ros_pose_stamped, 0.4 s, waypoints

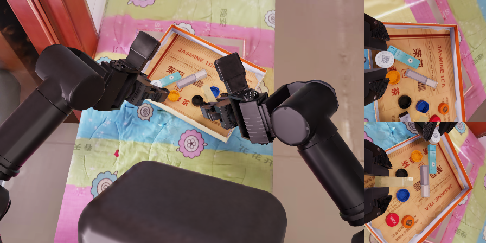R 494 -33 88, 50 32 -81, 53 -85 -1, 17. L 532 124 75, 48 -27 -83, -52 -85 -2, 29. Camera 51 3 1002, 39 4 -92, 10 -99 0
right_pose: {position: {x: 0.4939, y: -0.0327, z: 0.0878}, orientation: {x: -0.915, y: -0.258, z: -0.297, w: 0.092}}
right_gripper: {position: 0.0172}
left_pose: {position: {x: 0.5316, y: 0.1239, z: 0.0749}, orientation: {x: 0.921, y: -0.262, z: 0.279, w: 0.069}}
left_gripper: {position: 0.0288}

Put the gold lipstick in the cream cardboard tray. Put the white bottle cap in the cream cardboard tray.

right_pose: {position: {x: 0.5980, y: -0.0472, z: 0.0725}, orientation: {x: -0.890, y: -0.308, z: -0.318, w: 0.109}}
right_gripper: {position: 0.0017}
left_pose: {position: {x: 0.6067, y: 0.1031, z: 0.0650}, orientation: {x: 0.958, y: -0.001, z: 0.286, w: 0.001}}
left_gripper: {position: 0.0159}
